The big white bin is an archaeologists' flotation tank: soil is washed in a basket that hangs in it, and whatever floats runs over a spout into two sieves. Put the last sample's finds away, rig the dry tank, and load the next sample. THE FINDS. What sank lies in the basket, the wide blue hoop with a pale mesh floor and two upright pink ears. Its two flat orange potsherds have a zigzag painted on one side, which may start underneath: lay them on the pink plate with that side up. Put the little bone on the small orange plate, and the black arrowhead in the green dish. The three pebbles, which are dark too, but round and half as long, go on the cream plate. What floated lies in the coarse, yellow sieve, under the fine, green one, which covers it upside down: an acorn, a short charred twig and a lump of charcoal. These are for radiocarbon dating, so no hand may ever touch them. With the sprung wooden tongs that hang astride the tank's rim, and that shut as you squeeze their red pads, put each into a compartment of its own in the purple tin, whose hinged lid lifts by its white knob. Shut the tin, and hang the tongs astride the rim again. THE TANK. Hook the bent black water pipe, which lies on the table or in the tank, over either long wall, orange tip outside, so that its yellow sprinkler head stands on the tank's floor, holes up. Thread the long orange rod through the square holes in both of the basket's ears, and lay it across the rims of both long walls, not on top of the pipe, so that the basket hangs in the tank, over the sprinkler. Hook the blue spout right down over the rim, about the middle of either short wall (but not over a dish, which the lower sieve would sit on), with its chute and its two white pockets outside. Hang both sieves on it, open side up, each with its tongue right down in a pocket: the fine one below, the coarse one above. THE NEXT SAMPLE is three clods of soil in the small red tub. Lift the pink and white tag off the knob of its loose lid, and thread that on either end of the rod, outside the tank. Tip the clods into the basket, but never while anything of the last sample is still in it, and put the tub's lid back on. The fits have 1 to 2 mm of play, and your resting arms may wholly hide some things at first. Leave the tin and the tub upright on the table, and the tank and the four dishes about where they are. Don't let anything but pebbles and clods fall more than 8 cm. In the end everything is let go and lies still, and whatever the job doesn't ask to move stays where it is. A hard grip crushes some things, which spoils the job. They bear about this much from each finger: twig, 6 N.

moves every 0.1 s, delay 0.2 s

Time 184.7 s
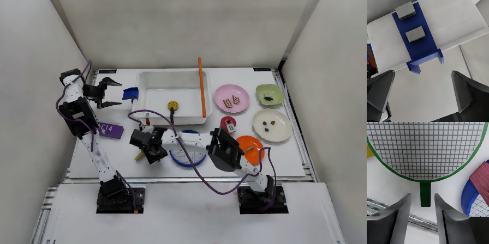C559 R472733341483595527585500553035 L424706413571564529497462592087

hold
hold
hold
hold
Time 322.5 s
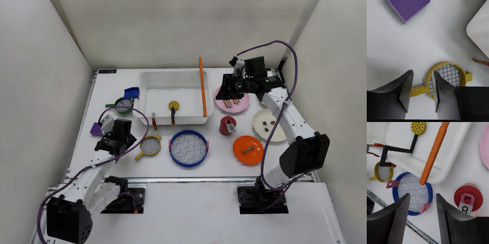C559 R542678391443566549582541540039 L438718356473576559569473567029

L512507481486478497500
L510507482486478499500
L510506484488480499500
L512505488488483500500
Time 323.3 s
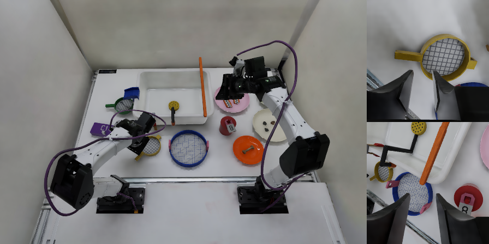C559 R542678391443566549582541540039 L453722349469591527544488589029

L505506490491490502500
L502504491492492503500
L502504492492492503500
L503504492492492504500
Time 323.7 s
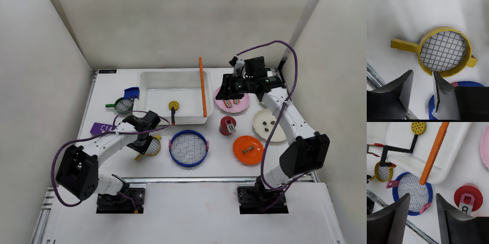C559 R542678391443566549582541540039 L457723348470593520536492593029

L502505492492493504500
L499504492494495504500
L495503492495496504500
L494502492496497505500
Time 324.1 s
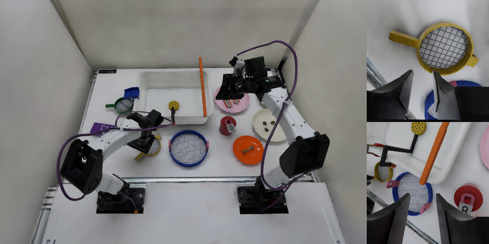C559 R542678391443566549582541540039 L459724348470594514531496595029

L494502493496498505500
L494502493496498505500
L494502495496499504500
L495501497498499504500
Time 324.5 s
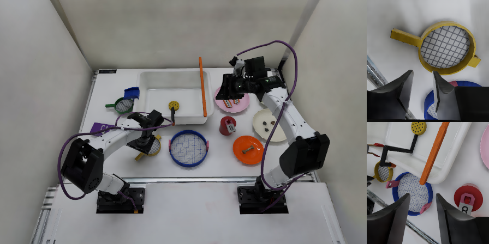C559 R542678391443566549582541540039 L459724347469594512530497595029

L496500499
L497499500
L498499501
L499500502
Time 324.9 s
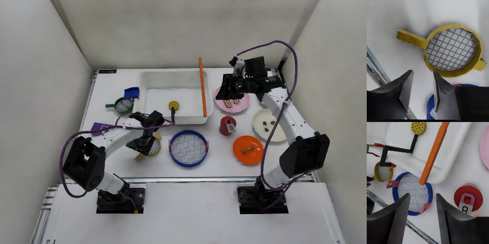C559 R542678391443566549582541540039 L458725346467594509528501596029

hold
hold
hold
hold
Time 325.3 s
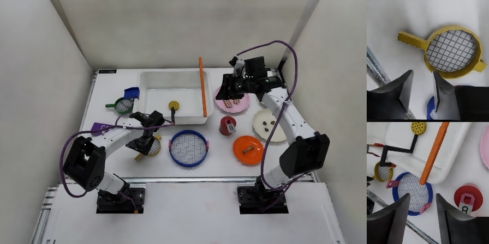C559 R542678391443566549582541540039 L458724346466593509528501596029

hold
L499509501
L498517502
L497523502
L495526500
L494524499
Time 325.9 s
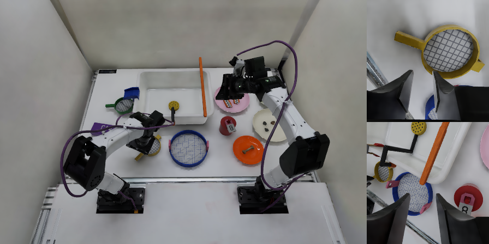C559 R542678391443566549582541540039 L458726347466593510529500596029

L495520500
L494517499
L494517498
L493516498
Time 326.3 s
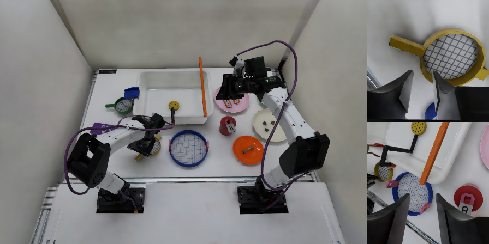C559 R542678391443566549582541540039 L458731347466593510528500596029

L493515498
L493513497
L493512496
L493510495
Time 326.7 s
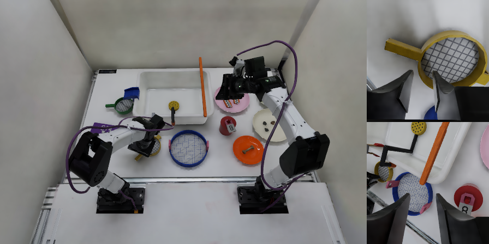C559 R542678391443566549582541540039 L458734348466594511528499596029

L493509495
L493508495
L493507495
L493507494
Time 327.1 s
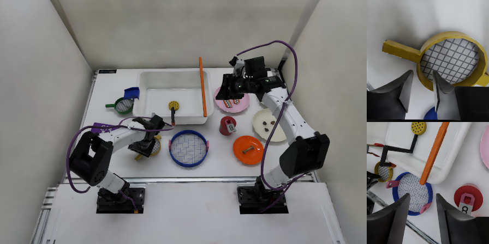C559 R542678391443566549582541540039 L458734348467594512529498596029

L494506495
L497504497
hold
hold
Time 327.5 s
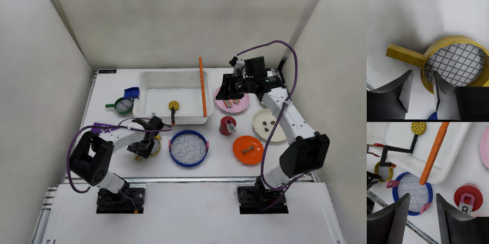C559 R542678391443566549582541540039 L457736347466593510529500596029

hold
hold
hold
L500500499499500500471
L500500500499500499471
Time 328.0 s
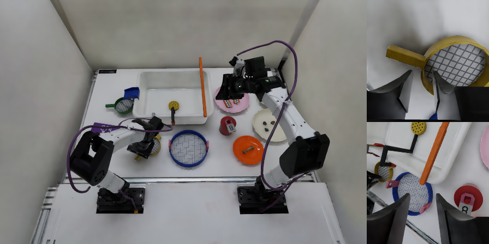C559 R542678391443566549582541540039 L457736347466593510529500596029

L500500500500500499482
hold
hold
hold
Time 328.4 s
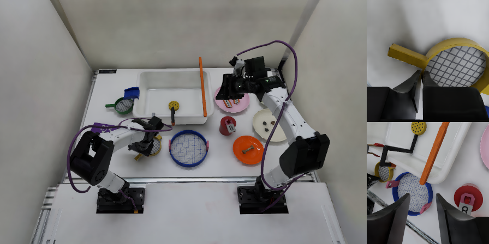C559 R542678391443566549582541540039 L456736347466594510529501596003

L500491499
L499483499
L495478495500502500497
L492472492501504500497
L484468491501508501497
L475466488501512503497
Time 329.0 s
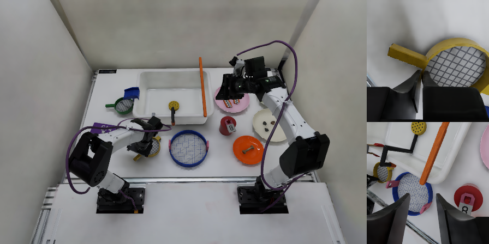C559 R542678391443566549582541540039 L455735345465593508530503595003

L464468491500514506497
L458471493498516508497
L454475494496518510497
L465482495496515508497
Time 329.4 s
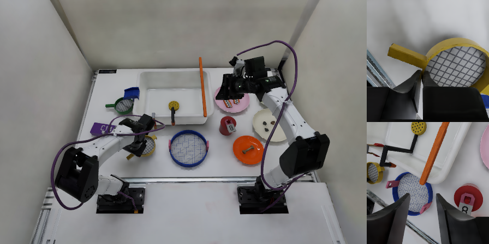C559 R542678391443566549582541540039 L448726343465593513537501593003

L467481502496516508497
L467480509496515507497
L462478514496515508497
L461474523497515507497
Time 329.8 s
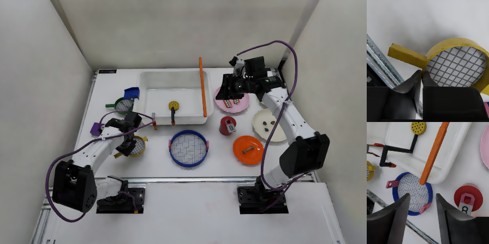C559 R542678391443566549582541540039 L436722341460591512547508588003

L463473529498516507497
L464474534498515506497
L464476539499514505497
L464476541500514504497
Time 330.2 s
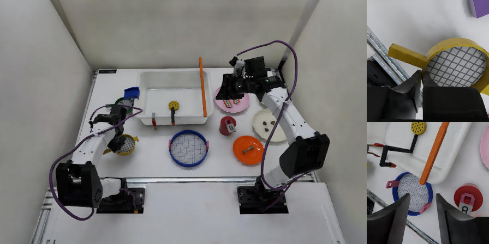C559 R542678391443566549582541540039 L424718344457590508554518582003

L465476543501513503497
L467478545502513502497
L469479547503513501497
L470481548503513499497
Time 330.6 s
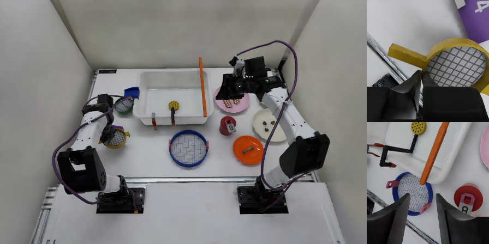C559 R542678391443566549582541540039 L412714352455589506560525576003

L481484538505510499497
L482485541506510498497
L482486543506510497497
L477486551506511495497
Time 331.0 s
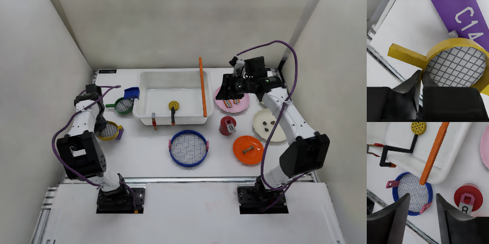C559 R542678391443566549582541540039 L403711361455589506566528570003

L482487542507508496497
L485489543507509496497
L488490546508511495497
L485490554508512494497
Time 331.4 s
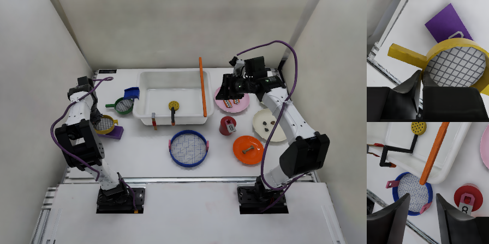C559 R542678391443566549582541540039 L396711370459591508571527565003

L486494556509512492497
L487495556509512492497
L491495556509512491497
L497496557510513491497
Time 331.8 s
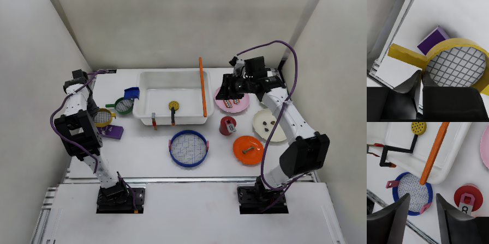C559 R542678391443566549582541540039 L390712382465593512578522559003

L501498556510513489497
L505496540508511491497
L508496539508510491497
L510496538508510491497
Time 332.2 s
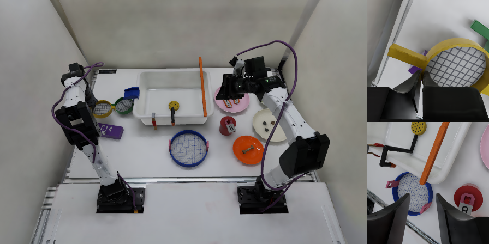C559 R542678391443566549582541540039 L387715396473594519584513552003

L512496541509510491497
L515498541510509491497
L519497531508508492497
L522493527508507493497
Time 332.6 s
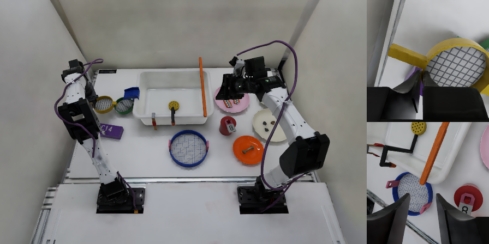C559 R542678391443566549582541540039 L387718405480595523588507546003

L527489523508506494497
L532488521508505496497
L527488518507504496497
L526487515507502497497
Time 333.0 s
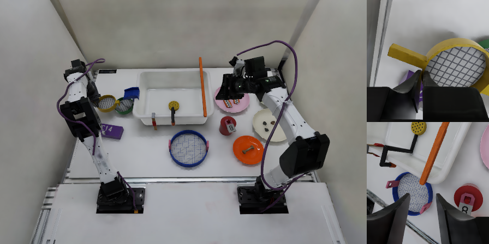C559 R542678391443566549582541540039 L390721408486596524590503543003

L524486513507501497497
L523486511507500497497
L522483512508500497497
L519481513509500498497
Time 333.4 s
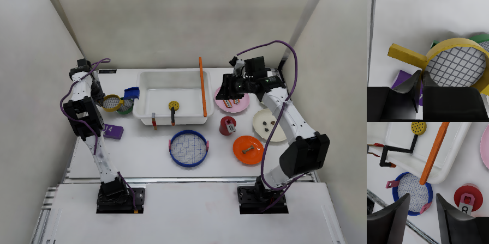C559 R542678391443566549582541540039 L395721410487596524591502541003

L517477514510500498497
L516475514510500499497
L518473515510500499497
L518473514511500499497
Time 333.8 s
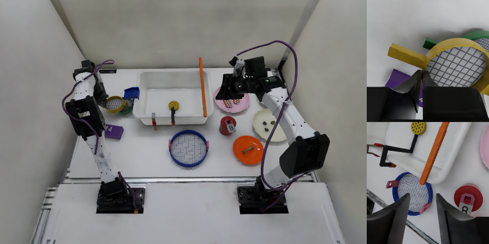C559 R542678391443566549582541540039 L398723409489597522591502540003

L515473514511500499497
L512473513510500499497
L509472514511499499497
L508472514511499499497
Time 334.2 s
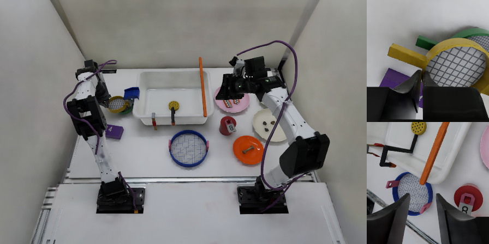C559 R542678391443566549582541540039 L401724409489597522592501540003

L508472514511500499497
L507474513510500499497
L506481511508501499497
L504491508504500499497
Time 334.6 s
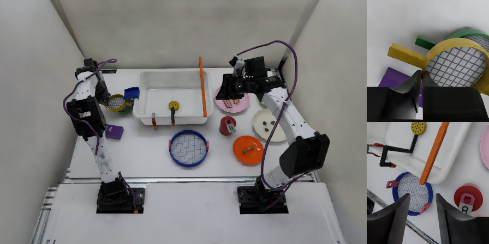C559 R542678391443566549582541540039 L401720410488596526591500541003

L502499505
L500502503
L500503502
L500504501
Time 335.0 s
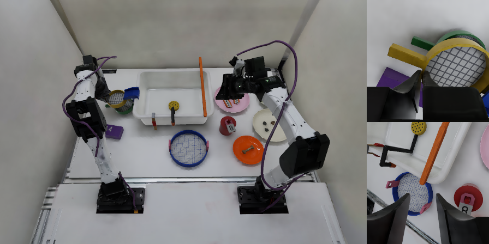C559 R542678391443566549582541540039 L403716413489594531591498541003

L500505500
L499506499
L500507499
L500508498
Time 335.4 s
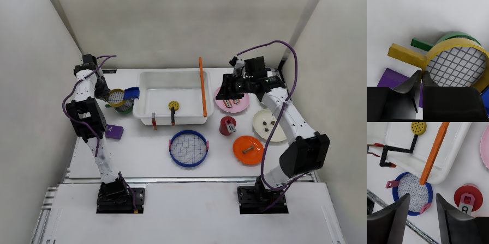C559 R542678391443566549582541540039 L403715413488594532591497541003

L500507498
L500506498
L500503498
L500501498
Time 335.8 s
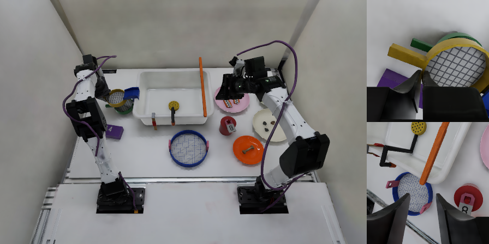C559 R542678391443566549582541540039 L403716413489594531591497541003

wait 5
L501498498499499500497
L502496497499497501497
L504495497499497501497
L505493498500496501497
L506493499500497501497
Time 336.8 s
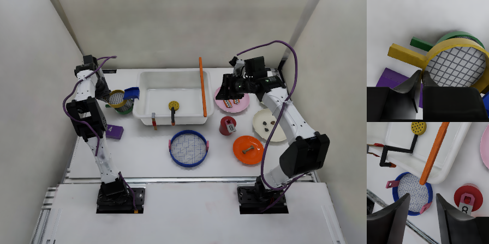C559 R542678391443566549582541540039 L403716413489595530591497541003

L506492499501497502497
L506492499501498502497
L506493499501498502497
L506493499
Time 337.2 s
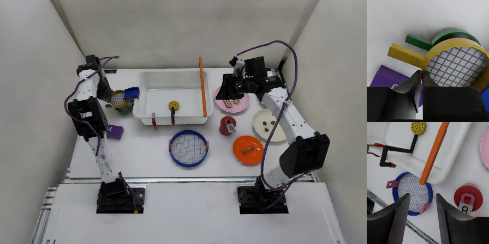C559 R542678391443566549582541540039 L405717413489595529590498543003

L507493499
L506493499
L506493499
L506493499
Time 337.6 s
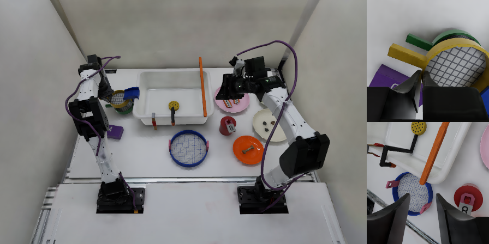C559 R542678391443566549582541540039 L406717413486595528590500544003

L506493499
L506493499
L506493499
L506493499
L506494499
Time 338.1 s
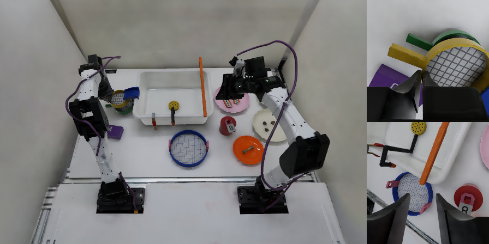C559 R542678391443566549582541540039 L406717413485595528589501545003

L505494499
L503496500
L502498501
hold
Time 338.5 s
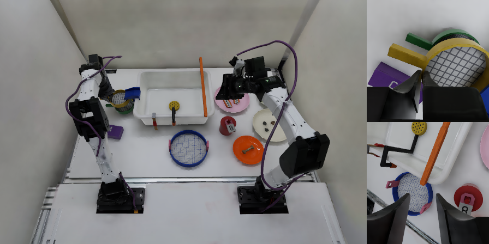C559 R542678391443566549582541540039 L407715412485595529589500545003

L494502499
L491502498
L491502498
L493502499
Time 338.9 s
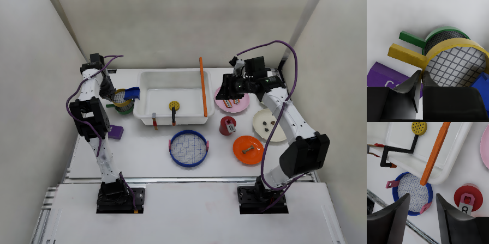C559 R542678391443566549582541540039 L410714413488595530590498543003

L494502499
L494502499
L495502499
L497502500
L498502500
hold
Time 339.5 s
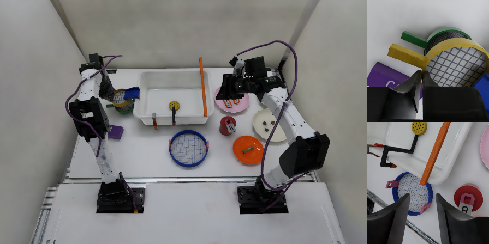C559 R542678391443566549582541540039 L408714413487595530590498544003

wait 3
L501504500
L501506499
L501509499500499500497
L501509500
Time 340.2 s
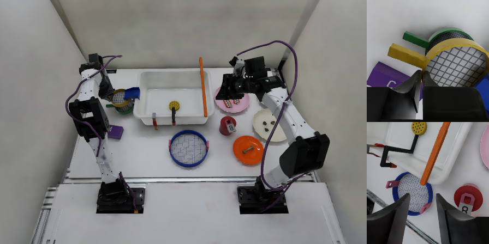C559 R542678391443566549582541540039 L408715412487595529590499544003

L501507503
L500508503
L500511503
L500512503
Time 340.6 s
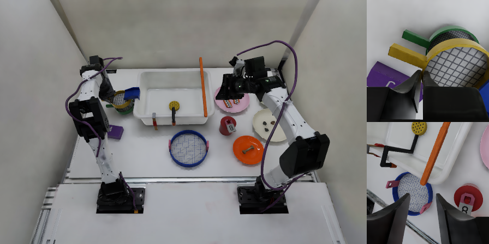C559 R542678391443566549582541540039 L408717411487595528590499544003

L500512503
L500511504
L500508503
L500507503
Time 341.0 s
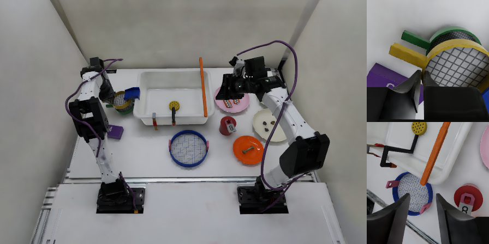C559 R542678391443566549582541540039 L408719411487595529590499544004

L500506503
L500506502
L500506502
L500505502
